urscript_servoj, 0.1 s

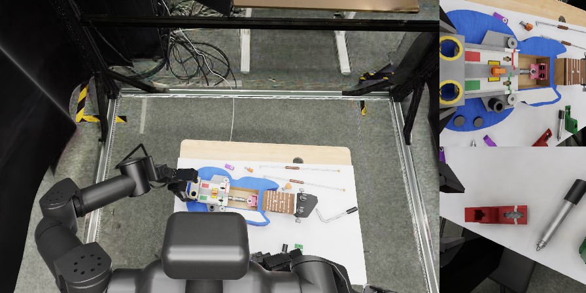R joints 23 -57 56 -131 -135 -40 -47, 55 -171 88, -8 24 -97, -95 -31 0, 59. L joints -46 44 -88 -92 20 15 -37, 350 71 124, -7 -60 -79, -99 11 0, 88. Camera 59 -16 1364, 36 -1 -93, 3 -100 2
servoj([0.4095, -0.9999, 0.9856, -2.2913, -2.3582, -0.7025, -0.8186]) # right
rq_move(113) # right
servoj([-0.7990, 0.7741, -1.5272, -1.5980, 0.3555, 0.2582, -0.6421]) # left
rq_move(44) # left

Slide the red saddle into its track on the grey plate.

servoj([0.3900, -0.9550, 0.9992, -2.2232, -2.3560, -0.6764, -0.8063]) # right
rq_move(154) # right
servoj([-0.7976, 0.7716, -1.5277, -1.5991, 0.3532, 0.2569, -0.6381]) # left
rq_move(143) # left
